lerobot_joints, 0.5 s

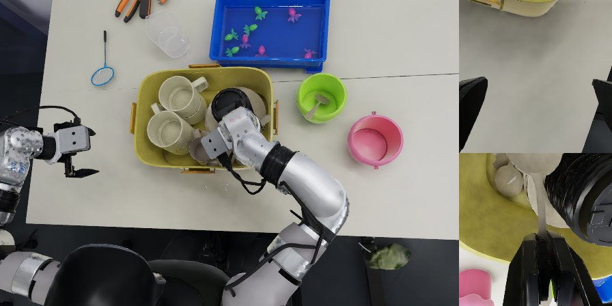R joints -91 -56 78 -7 0 30 72, 318 -110 161, 16 2 -99, 86 49 15, 9. L joints -77 93 -69 2 -33 18 -75, 267 246 194, 5 -34 -94, -98 -20 2, 83. Camera 149 -200 874, 16 18 -97, 1 -98 -18
{"right_j1.pos": -91.5, "right_j2.pos": -56.2, "right_j3.pos": 78.0, "right_j4.pos": -7.0, "right_j5.pos": -0.1, "right_j6.pos": 30.1, "right_j7.pos": 72.0, "right_grip.pos": 10, "left_j1.pos": -77.2, "left_j2.pos": 93.1, "left_j3.pos": -68.8, "left_j4.pos": 2.3, "left_j5.pos": -33.2, "left_j6.pos": 18.0, "left_j7.pos": -75.2, "left_grip.pos": 100}

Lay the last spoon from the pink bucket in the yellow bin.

{"right_j1.pos": -85.7, "right_j2.pos": -50.1, "right_j3.pos": 82.8, "right_j4.pos": -5.7, "right_j5.pos": -5.6, "right_j6.pos": 29.8, "right_j7.pos": 64.6, "right_grip.pos": 0, "left_j1.pos": -77.2, "left_j2.pos": 93.1, "left_j3.pos": -68.8, "left_j4.pos": 2.3, "left_j5.pos": -33.2, "left_j6.pos": 18.0, "left_j7.pos": -75.2, "left_grip.pos": 100}
